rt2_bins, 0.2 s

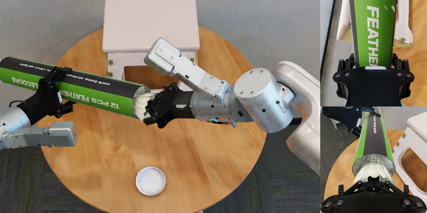R 530 35 212, 34 70 -63, 90 -44 1, 0. L 610 215 152, 78 -52 -36, -47 -10 -87, 67. Camera 157 4 859, 50 1 -87, 1 -100 -1

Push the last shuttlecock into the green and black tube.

0 134 140 125 128 128 128 255 128 128 128 128 128 128 162
